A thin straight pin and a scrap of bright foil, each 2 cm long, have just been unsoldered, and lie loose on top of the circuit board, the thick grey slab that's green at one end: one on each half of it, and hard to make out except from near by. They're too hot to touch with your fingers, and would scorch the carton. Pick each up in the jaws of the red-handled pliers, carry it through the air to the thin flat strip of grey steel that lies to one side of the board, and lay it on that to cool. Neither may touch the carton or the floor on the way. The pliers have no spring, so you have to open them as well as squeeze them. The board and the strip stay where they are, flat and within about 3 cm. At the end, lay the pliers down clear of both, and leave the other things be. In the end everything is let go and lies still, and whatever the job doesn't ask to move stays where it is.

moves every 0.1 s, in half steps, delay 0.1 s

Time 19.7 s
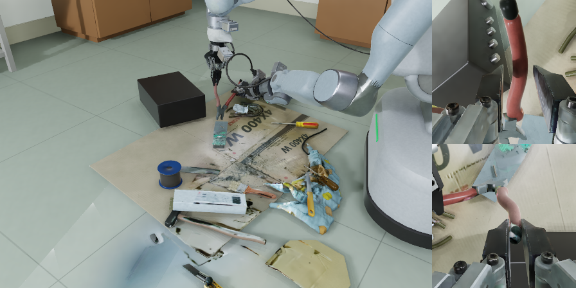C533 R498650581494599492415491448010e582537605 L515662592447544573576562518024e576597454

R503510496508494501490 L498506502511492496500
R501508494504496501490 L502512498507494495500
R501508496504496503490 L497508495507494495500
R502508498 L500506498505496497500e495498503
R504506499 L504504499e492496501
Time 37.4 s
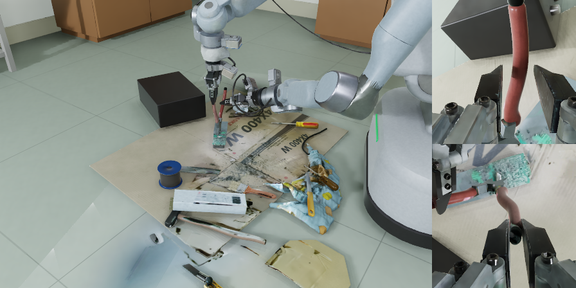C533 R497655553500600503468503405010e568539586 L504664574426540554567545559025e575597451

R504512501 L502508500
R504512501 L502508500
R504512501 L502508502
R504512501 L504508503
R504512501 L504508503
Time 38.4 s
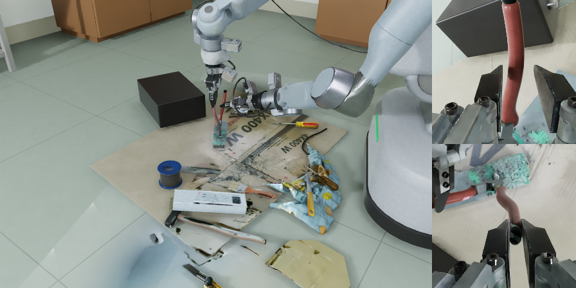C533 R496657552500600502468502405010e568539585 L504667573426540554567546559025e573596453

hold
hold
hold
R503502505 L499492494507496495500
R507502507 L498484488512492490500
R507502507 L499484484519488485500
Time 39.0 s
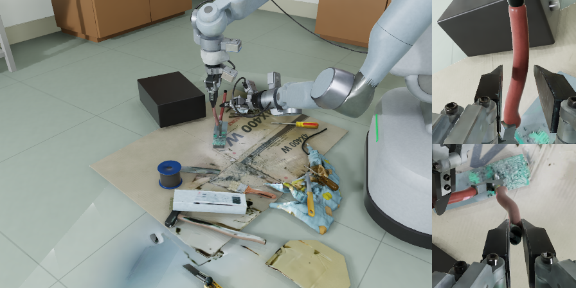C533 R497657552501600502468503405010e567539585 L503666573426540554567543561025e573596452

R507504505 L501488484523488483500
R504504503 L502494490514492490500
R504504503 L500496490511494492500
R504504503 L500496490514494490500e498500486
R504504503 L498496486514492490500e497498483
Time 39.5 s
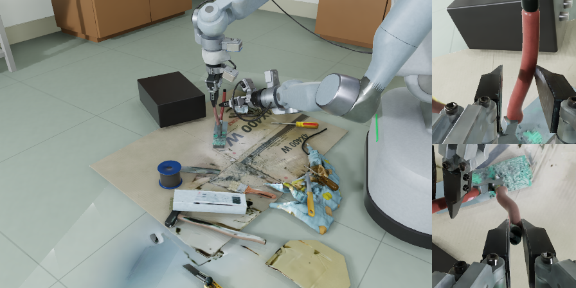C533 R497657553500600502468502405010e568539585 L503663570426540554565526571025e575597448

R504504503 L500496490507496495500
R503504505 L499492496509496495500
R503502507 L499494494513494492500
R505502507 L499496492514492490500
R505502507 L498498489511492492500
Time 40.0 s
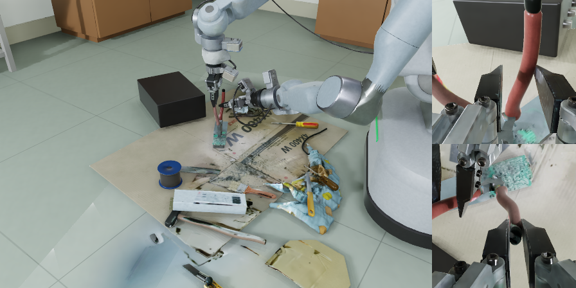C533 R497657553500600502468502405010e568539586 L502662568426540554563514576025e575597445

R503502507 L497498491507496497500
R503502507 L495498493e493496495
R503502507 L495500493e490496496
R503502507 L495500495
R503502507 L495500495
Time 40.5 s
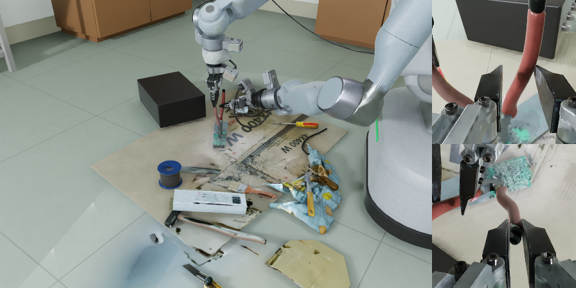C533 R498657553500600502468502405010e568539586 L503662567426540554562509578025e576597444

R503502507 L495500495
R503502507 L495500495
R503502507 L495500495
R503498507 L495494493502498498500
R503494507 L493488491505496497500
R500484502 L492478485507494493500
R500476502500500502490 L489470478509492493500
R491468478497502504490 L481462456502496498500
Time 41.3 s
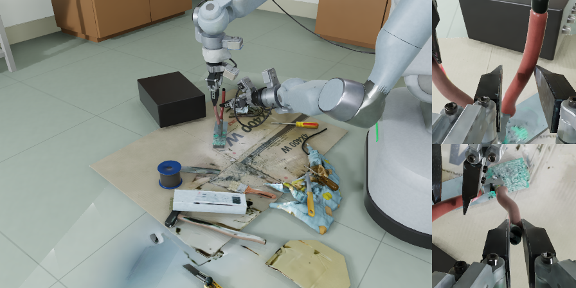C533 R498655552500600501469501405010e568538586 L503660566427541554561504579026e576597441

R488464460495504503490 L477462440496500501500
R487472466 L478468446
R488484462496502501490 L478478444495500503500
R487492451494504501490 L476488431491500505500
R486496457494504501490 L477490438493500505500
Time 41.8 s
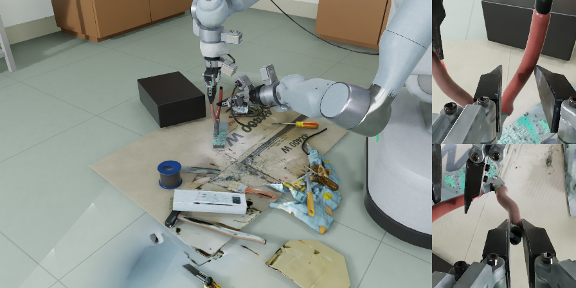C533 R494648540497600496467495406010e567535585 L500654554427542554562507578026e574594429

R488502458496504501490 L479496438493500503500
R488506449493504503490 L477502430491502505500
R488506458495502503490 L477502440493500503500
R490512460496502501490 L479506442491500503500
R490516458494504501490 L479510440491500503500
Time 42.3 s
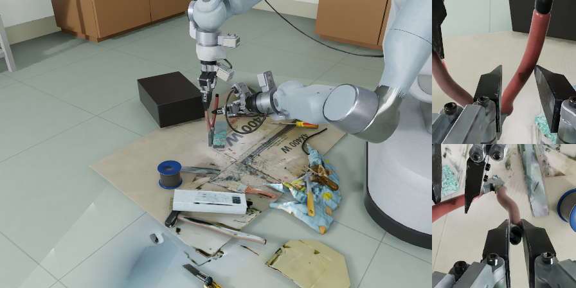C533 R491647527495599489465488407010e564537579 L496654539427544553563513576026e572590417

R490518460494504501490e500532476 L479512440491502505500
R497514483e502526488 L487506466
R500516488498502500490 L488508472
R498518489 L488510474497500504500
R498520488498502500490 L489514470495500503500
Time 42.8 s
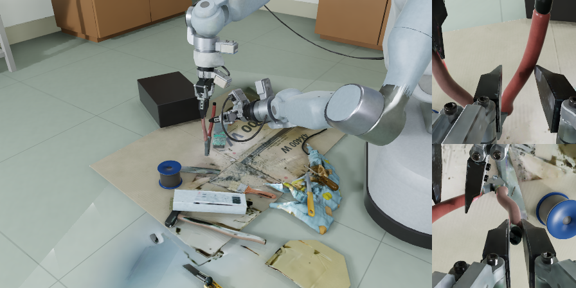C533 R488650518493599484464483408010e564542575 L494657530427545552564518575026e571587411

R499518492 L490512476
R501516496498502500490 L491508480496500501500
R500512500 L490504484
R501514504 L492506489e508504499
R501516506500502500490 L491508491e510506502
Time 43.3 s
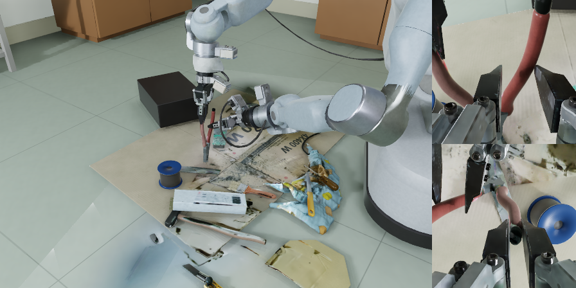C533 R487652514492598482463480409010e564544572 L493660526427545551565521573026e572587409

R503520505 L492512489498498502500
R503518507 L493510491
R503512509 L493504495
R504510511e505512505 L493500495
R504508511e505512505 L495500495
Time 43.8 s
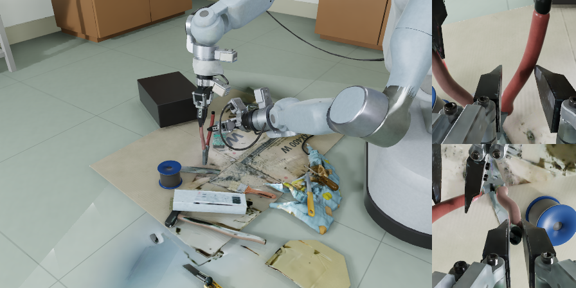C533 R487654514491598481463479409010e564545571 L493662525427546551565522573026e573587409

R504506511 L495498495
R504506511 L494498497
R504506511 L494498497
R504506511 L495498495
R504506511 L495498495
R504512511 L493504495
R504518511 L493508495
R505526509 L493516495
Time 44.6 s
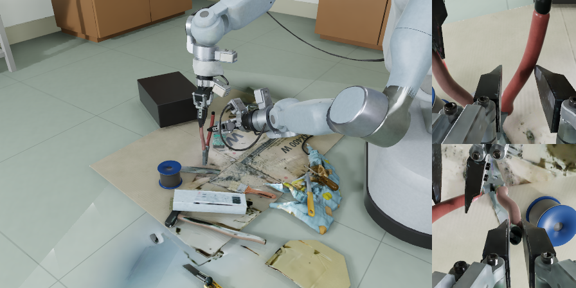C533 R487655514491598481463479410010e564547571 L493663525427546551565522573026e573588410

R504530511 L495522495
R506528511 L495518495
R506522511 L495514495
R504516511 L494508497
R504514511 L495506495
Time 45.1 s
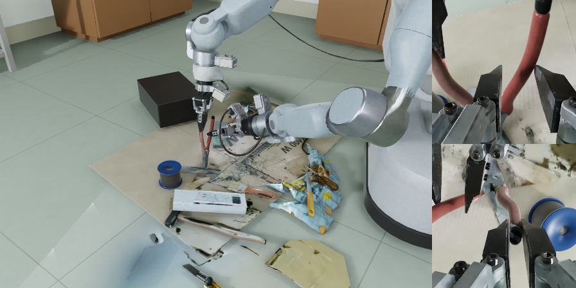C533 R487659514491598481463479410010e564549569 L493667525427546551565522573026e573589411

R505510509 L496504497495502503500
R505508507 L498504502491504507500
R503506505 L499506506482508511500
R502504502 L498510510477512515500
R500504498 L502514512477514517500
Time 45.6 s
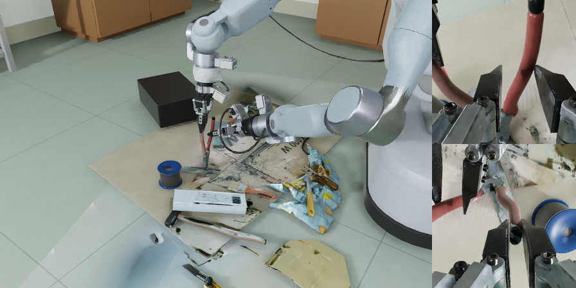C533 R487660515492598482463480409010e564549568 L493668526426545550566532568026e572589413

R501502496 L504518515477514515500
R501500494 L506514511485508508500
R501500494 L510510514489508506500
R501500496 L514512516489510506500
R501500496 L514516516487510506500
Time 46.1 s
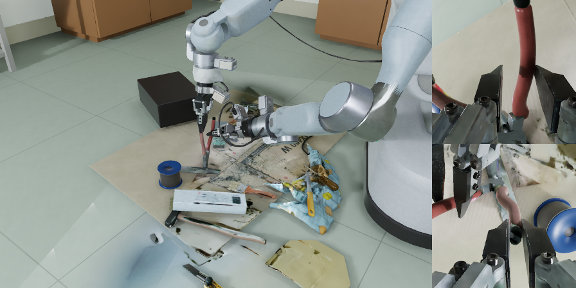C533 R487660515492598483462481409010e565550568 L492670528425544550567549556025e569588416

R501500496 L512512514489508504500
R501500496 L510512514489508504500
R501500496 L510514516489508506500e504508515
L512512514491506505500e504508513
L513512508
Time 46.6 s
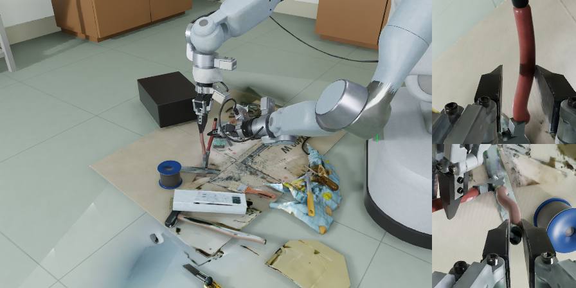C533 R487660515492598483462481409010e565550568 L493672531425544550566558547025e568589419

L512510504
L509506506
L509506506
L511506506
L509504506
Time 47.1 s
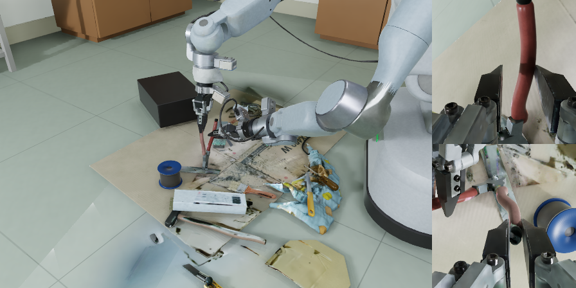C533 R487660515492598483462481409010e565550568 L493673531426545550566559546025e568589419

L506504503
L504502503
hold
hold
hold
R502486500 L502486500
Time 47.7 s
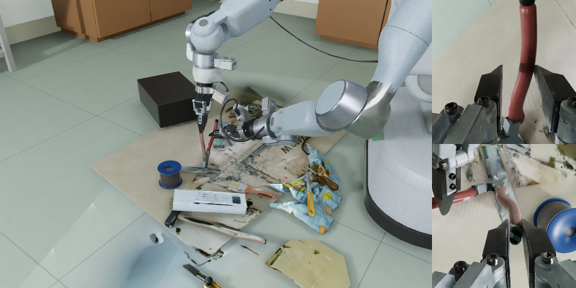C533 R487660515492598483462481409010e565550568 L494673531426545550567559546025e568589419

R502470500 L504472503
R503442521499504496490 L510440516508498503500
R500420540499506492490 L516416529515492506500
R500434551500506488490 L519428533523486508500
R501458547500506488490 L521452532529482507500
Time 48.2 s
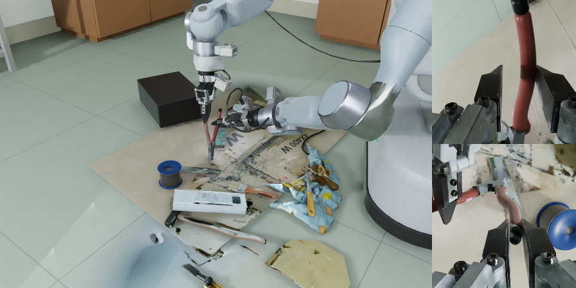C533 R491651518498598481459482410010e565546574 L496661535423540550563558552025e569589418

R497480532499506494490 L516482517518488503500
R496488536501506496490 L511492510512488500500
R501490535499504494490 L505488509514486502500
R500490538501504492490 L510490516516486501500
R497490532501504496490 L507496509510490502500e527516520
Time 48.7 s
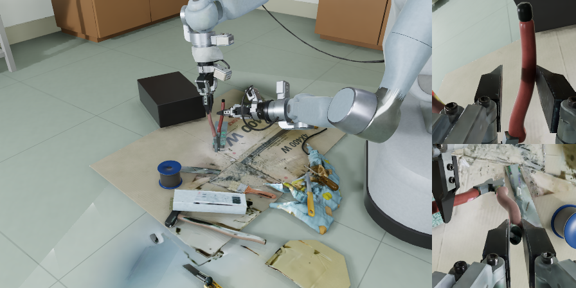C533 R493648524505598479456484412010e565545576 L500656540417530547556550567025e576594423

R496490524500504498490 L503498507504494503500e520512515
R497492520 L503502505
R497492522502502498490 L505500507
R497492522 L505500509
R497492522500502498490 L505500509498496502500
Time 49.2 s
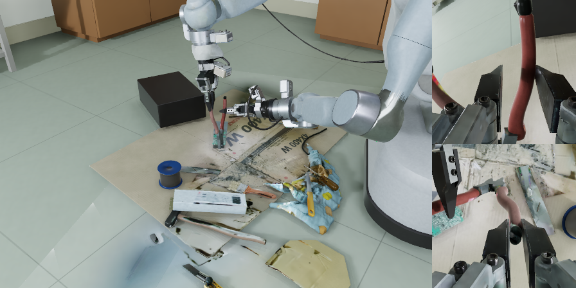C533 R495648528509597479453486413010e566545577 L503655543415528544552547571025e580597427

R497492520 L505502507
R493494517 L503502505500500500475
R494494511 L498502498500500500475
R493494509 L497500495500498502485
R493494509 L497500495500498502489
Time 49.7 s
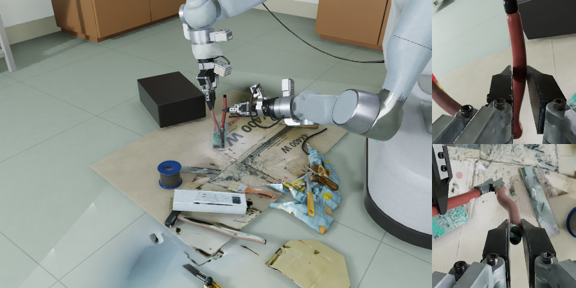C533 R495648530510597479453486413010e566545577 L504655545414528543551547571012e581598430

R493494509 L497500495500500500489
R494494509 L497500495500500500489
R494494509 L496500497
R494494509
R495496507
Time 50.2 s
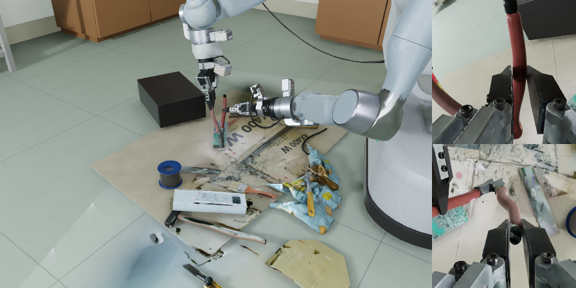C533 R495648530510597478453486413010e566544577 L504655545414527543551548572012e581598430

R495496507 L499502496
R497498506 L501502496
R497498506 L501504496
R497498506 L500504498
R497498506 L500504498
R497498506502502500516 L501504496
R497498506502502500516 L501504496
R498498502500500500513
R505504493 L501496504
